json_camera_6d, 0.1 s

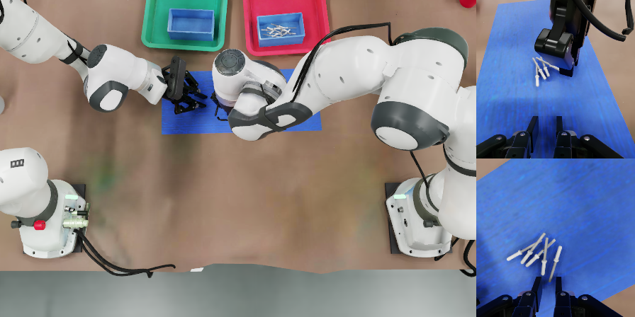R -16 -136 1305, 1 23 97, 88 45 -12, 20. L -111 -176 1316, 70 23 67, -11 97 -22, 24. Camera 1257, -1 -23 -97
{"right": {"position": [-0.016, -0.136, 1.305], "rotation": [0.469, -0.860, 0.199, 0.883, 0.455, -0.117], "gripper": 0.020}, "left": {"position": [-0.111, -0.176, 1.316], "rotation": [0.704, -0.084, -0.705, -0.108, 0.969, -0.224], "gripper": 0.024}}

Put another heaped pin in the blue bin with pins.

{"right": {"position": [-0.016, -0.135, 1.310], "rotation": [0.472, -0.860, 0.195, 0.882, 0.457, -0.118], "gripper": 0.018}, "left": {"position": [-0.111, -0.176, 1.316], "rotation": [0.704, -0.084, -0.705, -0.108, 0.969, -0.224], "gripper": 0.024}}
